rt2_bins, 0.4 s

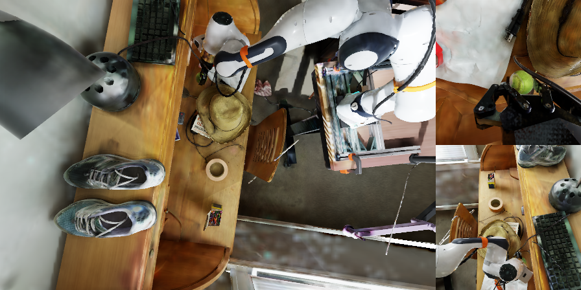R 755 -260 60, 32 16 -93, 22 95 24, 58. Camera 718 148 944, -1 -6 -100, -99 12 0

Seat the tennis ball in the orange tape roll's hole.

0 109 76 166 131 108 104 198
